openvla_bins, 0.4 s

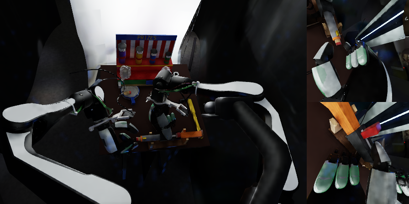R 55 142 820, -22 93 -31, 17 -27 -95, 29, tips 45 99 68, 47 45 73, 21 76 6, 35 73 -11, 48 72 -25. L -70 143 794, 52 18 83, 3 97 -24, 32, tips 31 -100 73, 31 -41 76, 20 -73 13, 36 -71 1, 49 -73 -16. Camera 800, 13 -54 -83

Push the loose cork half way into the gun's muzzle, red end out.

128 128 128 128 128 127 0 128 128 128 128 128 128 128 128 128 128 128 128 128 128 128 127 128 128 128 128 128 101 128 128 128 128 128 128 128 128 128 128 128 128 128 128 128
